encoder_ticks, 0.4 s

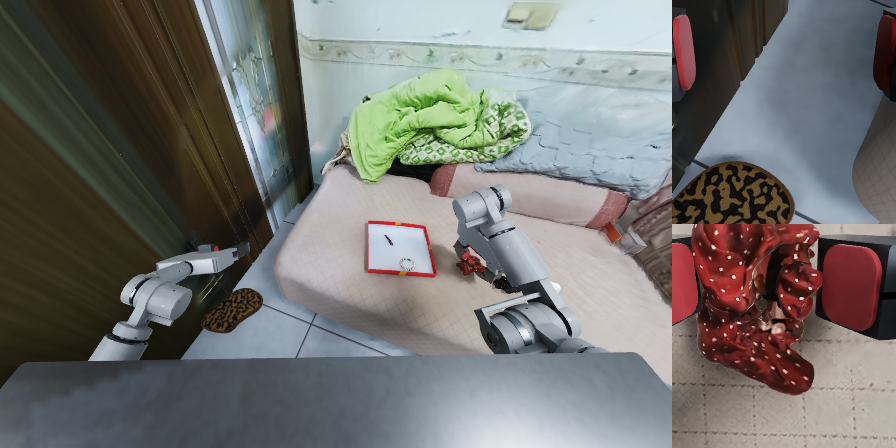R joints 144 -96 77 55 -15 -103 -105, 624 -555 43, 16 -35 -92, -92 -40 0, 33. L joints -85 -89 109 -113 18 61 -26, 713 421 64, 76 1 -66, 3 -100 3, 106. Torso joints 262. Base. Camera 132 1 805, 69 -1 -72, -2 -100 0
3681,961,2920,2673,1875,876,851,33,1085,1039,3289,765,2247,2743,1750,106,262,0,0,2048

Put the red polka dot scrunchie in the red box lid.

3702,925,2861,2711,1901,885,735,23,1085,1039,3289,765,2247,2743,1750,106,262,0,0,2046
